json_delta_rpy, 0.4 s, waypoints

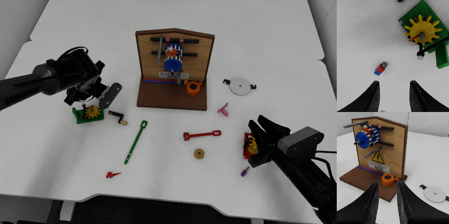R 285 -219 218, 84 52 -17, 53 -85 0, 18. L 409 242 119, 37 32 -87, -85 49 -19, 30. Camera 16 -43 702, 50 5 -87, 10 -99 0

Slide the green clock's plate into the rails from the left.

{"right": {"position": {"x": 0.0, "y": 0.1, "z": 0.0}, "rotation": {"roll": 0.0, "pitch": 0.1, "yaw": 0.1}, "grip": 0.19}, "left": {"position": {"x": -49.5, "y": 58.4, "z": -29.4}, "rotation": {"roll": -23.3, "pitch": 21.2, "yaw": 23.1}, "grip": 0.31}}
